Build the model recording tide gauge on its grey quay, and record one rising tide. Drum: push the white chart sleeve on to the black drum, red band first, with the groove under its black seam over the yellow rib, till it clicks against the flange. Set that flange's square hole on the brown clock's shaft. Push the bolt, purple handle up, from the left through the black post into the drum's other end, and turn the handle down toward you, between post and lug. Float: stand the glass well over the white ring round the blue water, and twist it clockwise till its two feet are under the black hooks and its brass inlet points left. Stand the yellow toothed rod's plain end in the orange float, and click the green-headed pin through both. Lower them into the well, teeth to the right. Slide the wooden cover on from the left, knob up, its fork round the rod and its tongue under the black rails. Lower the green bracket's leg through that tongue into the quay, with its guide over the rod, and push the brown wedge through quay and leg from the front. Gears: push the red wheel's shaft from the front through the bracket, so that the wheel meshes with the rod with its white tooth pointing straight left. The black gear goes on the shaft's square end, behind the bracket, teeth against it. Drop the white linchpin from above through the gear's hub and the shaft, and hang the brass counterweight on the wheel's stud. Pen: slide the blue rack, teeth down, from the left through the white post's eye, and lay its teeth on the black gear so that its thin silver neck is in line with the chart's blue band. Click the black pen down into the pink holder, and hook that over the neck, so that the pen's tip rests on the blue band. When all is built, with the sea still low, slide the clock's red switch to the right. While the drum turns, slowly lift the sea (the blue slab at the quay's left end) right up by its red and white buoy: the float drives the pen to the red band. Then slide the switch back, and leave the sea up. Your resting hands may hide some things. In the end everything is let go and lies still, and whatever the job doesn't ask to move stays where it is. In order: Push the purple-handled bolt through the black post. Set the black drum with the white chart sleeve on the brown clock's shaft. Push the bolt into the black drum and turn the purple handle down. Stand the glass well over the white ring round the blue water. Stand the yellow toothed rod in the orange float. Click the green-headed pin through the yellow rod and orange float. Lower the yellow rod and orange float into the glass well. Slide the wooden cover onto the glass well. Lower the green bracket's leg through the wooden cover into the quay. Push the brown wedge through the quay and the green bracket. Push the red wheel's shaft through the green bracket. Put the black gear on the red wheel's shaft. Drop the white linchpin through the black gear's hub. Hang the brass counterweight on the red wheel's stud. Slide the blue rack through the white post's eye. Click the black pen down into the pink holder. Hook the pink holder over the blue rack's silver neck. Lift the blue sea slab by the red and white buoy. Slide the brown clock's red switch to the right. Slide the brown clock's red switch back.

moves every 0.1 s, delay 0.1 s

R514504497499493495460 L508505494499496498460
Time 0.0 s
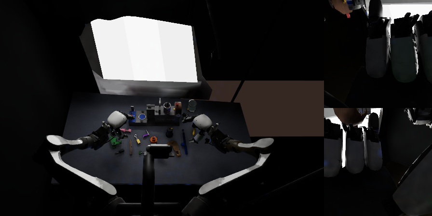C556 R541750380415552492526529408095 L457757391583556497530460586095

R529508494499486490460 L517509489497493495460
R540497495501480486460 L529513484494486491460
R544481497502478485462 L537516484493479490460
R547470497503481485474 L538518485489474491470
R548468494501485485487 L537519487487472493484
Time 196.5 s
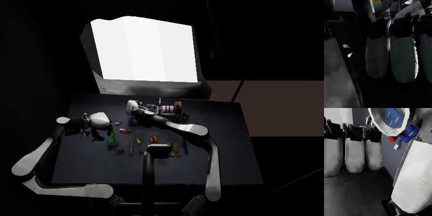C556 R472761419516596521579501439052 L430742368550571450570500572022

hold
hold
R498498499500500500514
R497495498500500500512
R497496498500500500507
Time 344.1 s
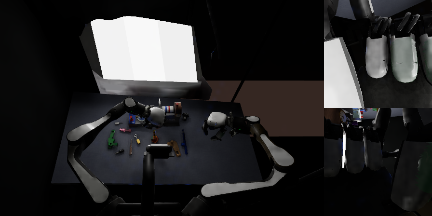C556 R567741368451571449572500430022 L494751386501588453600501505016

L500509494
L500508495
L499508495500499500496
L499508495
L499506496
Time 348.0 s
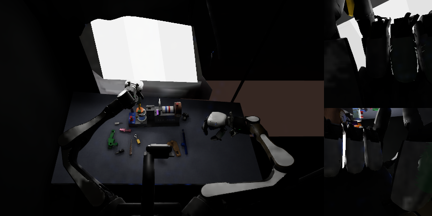C556 R567741368451571449572500430022 L472725417549587505490499600010

L504502502
L502498501
L501498501
L501498501
L501498501
L501498501
L501498501
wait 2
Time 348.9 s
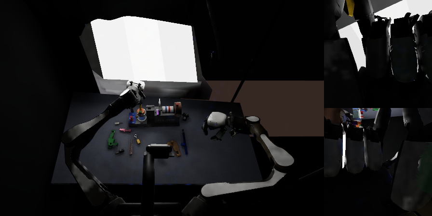C556 R567741368451571449572500430022 L473727417548587504489502599010

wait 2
L498501501
L497503502501499499494
L497504502
L498505500
L499505499
L499505499
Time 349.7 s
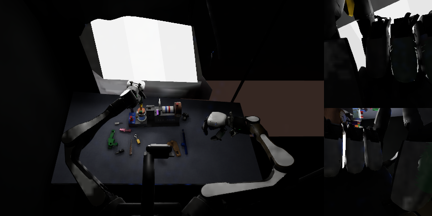C556 R567741368451571449572500430022 L473727418549587505489501599010

L499505499
L499505499
L499506499
L499508499
L499509499
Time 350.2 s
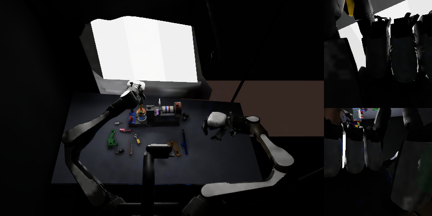C556 R567741368451571449572500430022 L473729418549587505489501599010

L499510499
L499509499
L499508499
L499508499
L499509499
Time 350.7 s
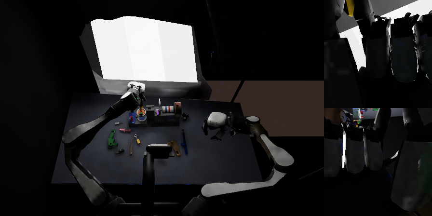C556 R567741368451571449572500430023 L473732418549587505489501599010

L499510499
L499508499
L499508499
L499508499
L498509499
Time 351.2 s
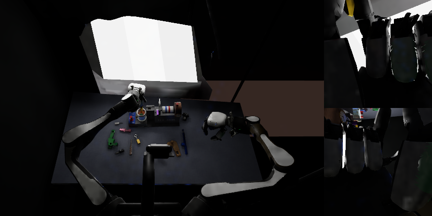C556 R567741368451571449572500430023 L473736418549587505489501599010

L499510498
L499507498
L499508498
L499508499
L499510499
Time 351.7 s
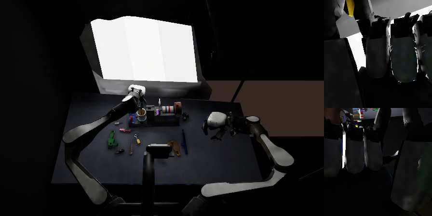C556 R567741368451571449572500430023 L473739418549587505489501599010

L500510499
L500507499
L500507499
L501508499
L500510499
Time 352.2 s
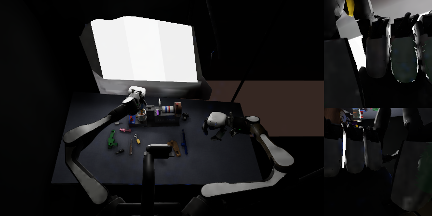C556 R567741368451571449572500430023 L473742418549587505488501599010

L500510499
L500508499
L499504499
L500502499
hold
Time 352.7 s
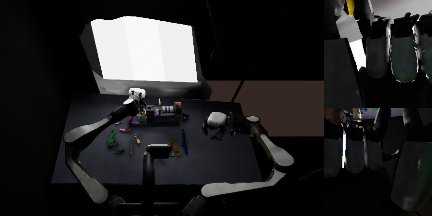C556 R567741368451571449572500430023 L473745418549587505488501599010

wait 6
L500500500500501500520
L500500500500501500520
L500500500500500500513
L499500500500500500509
L500500500500500500506
L500500500500500500505
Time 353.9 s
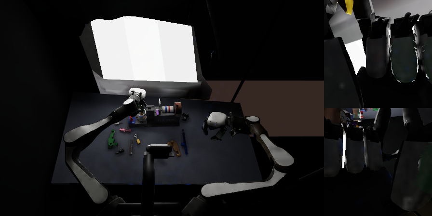C556 R567741368451571449572500430023 L474745418549587505489501599019

L500500500500500500505
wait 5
L491487499
L482473498
L488467493505506499500
L493469488510512498500
L513483475513522497500
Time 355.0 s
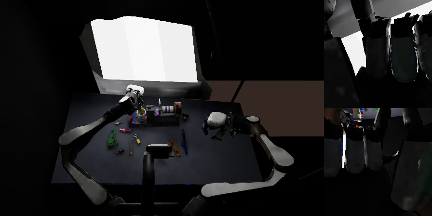C556 R567741368451571449572500430023 L471736416549587505496497600020

L527495466515529497500
L536503459514535499500
L540506455512537500500
L543508455510538499500
L543511456509539500500
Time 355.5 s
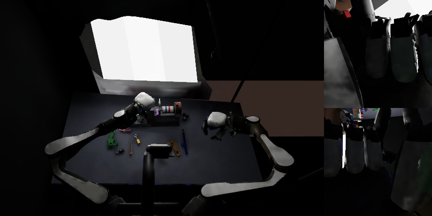C556 R567741368451571449572500430023 L488733399554584497547473584020

L540518458506540501500
L539524460504540502500
L529534468503540506500
L528539471501540506500
L524547481499540509500
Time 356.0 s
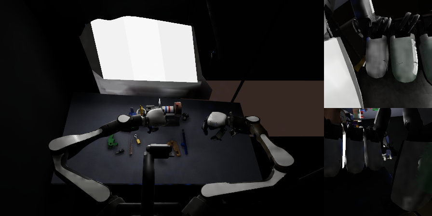C556 R567741368451571449572500430023 L504743381540587473589469533020

L522553488497539511500
L524554499496536513500
L527553505495533515500
L536539509495527514500
L543527510495523514500
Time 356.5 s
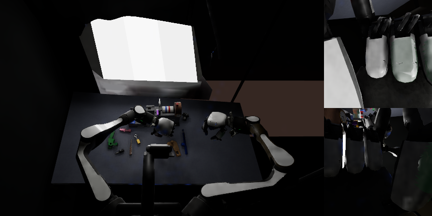C556 R567741368451571449572500430023 L510766381499590457597490478020

L542518503497517510500
L540513499499512507500
L528506495499506504500
L515502493499503501500
L508500496
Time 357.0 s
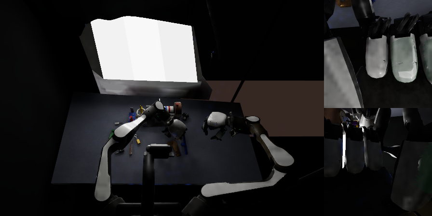C556 R567741368451571449572500430023 L523774381478587455591502458020

hold
hold
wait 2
L497505499
L495509497
L494511496
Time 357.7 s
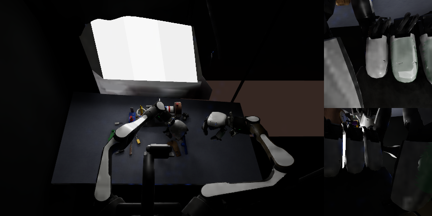C556 R567741368451571449572500430023 L524774381478587455591502458020

L494510497
L496508497
L497507496
L497508496
L498506497
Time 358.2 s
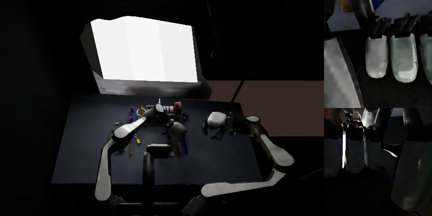C556 R567741368451571449572500430023 L522778380478587455591502458020

L498506497500499500495
L498506496500499500495
L497505497
L498503498500500500491
L499501499500500500492
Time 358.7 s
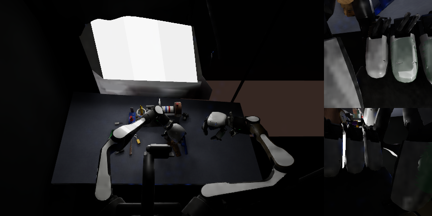C556 R567741368451571449572500430023 L521780379478587455591502459019

L499501499500500500494
hold
hold
hold
hold
L500500500500500500489
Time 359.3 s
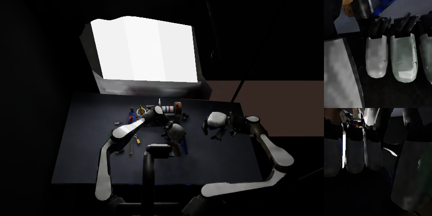C556 R567741368451571449572500430023 L521780378478587455591502459013

L500500500500500500489
L500500500500500500492
L501500500500500500493
L501500500500501500493
hold
hold
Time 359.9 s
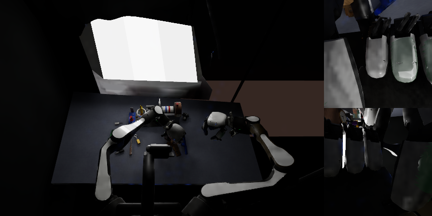C556 R567741368451571449572500430023 L521780379478587455591502459012

hold
hold
L500485502501500499493
L500470503501500498493
L497453507504502488493
L492443514508502479493
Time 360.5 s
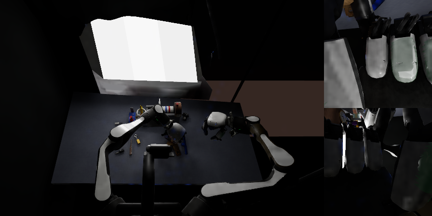C556 R567741368451571449572500430023 L522774378480588457590500457012

L466450509508498473493
L444461502507495470493
L420483495504488475493
L407499492502483480493
L413503492501482487493
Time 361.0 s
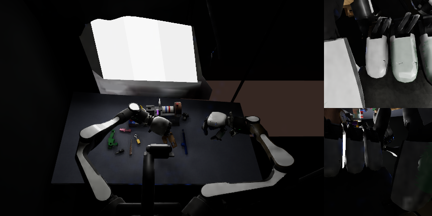C556 R567741368451571449572500430023 L508755380527591469582461459012

L425502493501483493493
L456498497501489497493
L481500495498496501493
L497499498
L501498499
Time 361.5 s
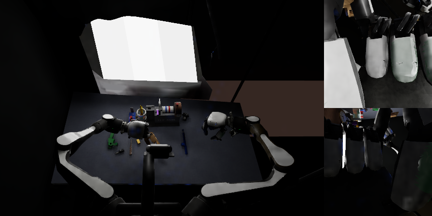C556 R567741368451571449572500430023 L484756378541589478585454473012

L501498499
L501499499
hold
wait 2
L501489508502498499493
L500478517503497500493
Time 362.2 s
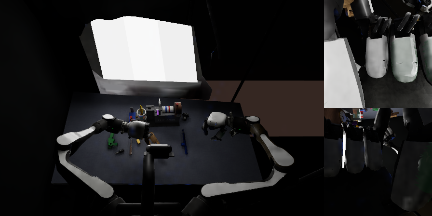C556 R567741368451571449572500430023 L484755378541588477585454474012

L498467531503494501493
L494461543503490502493
L490456555501484503493
L487454560499481504493
L481453562497478503493
